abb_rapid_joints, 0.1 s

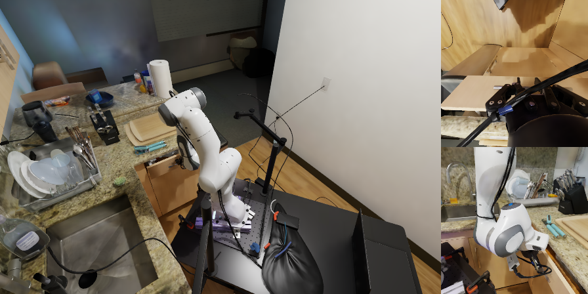R joints -12 32 -27 -152 -31 206 31, 386 -266 63, 30 -22 -93, 57 82 -1, 43. Camera -231 586 1134, 28 -69 -67, -93 -37 0
MoveAbsJ [-12.3,31.6,-27.2,-151.7,-30.5,205.9,30.6], vmax, fine, tool0;
g_MoveTo 43.3;

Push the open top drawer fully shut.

MoveAbsJ [-16.3,35.0,-23.0,-143.4,-29.5,204.9,31.0], vmax, fine, tool0;
g_MoveTo 43.1;
